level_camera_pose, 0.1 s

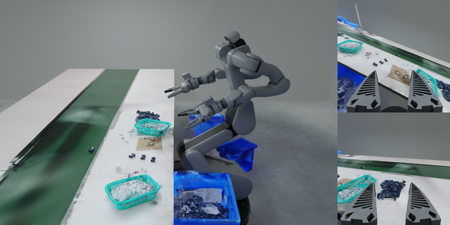R -10 634 2126, -92 35 -17, -18 0 98, 119. L 78 650 1629, -92 38 -14, -26 -31 92, 119. Base. Camera 815, 0 34 94, 100 0 0
R497658781408535483482500598119 L519662657408538486474469592119 B500500500

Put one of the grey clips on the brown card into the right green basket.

R497658781408534483482500598119 B510502493
